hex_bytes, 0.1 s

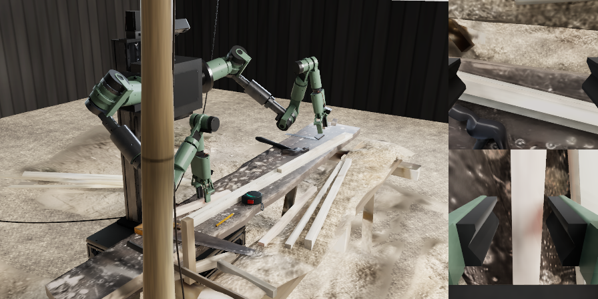R -84 819 1682, 8 99 7, 65 1 -76, 37. L 477 670 2104, 21 98 -2, -44 8 -89, 75. Camera 845, 0 34 94, 100 0 0

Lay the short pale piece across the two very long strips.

8048018318008008007D4800800800800800800000
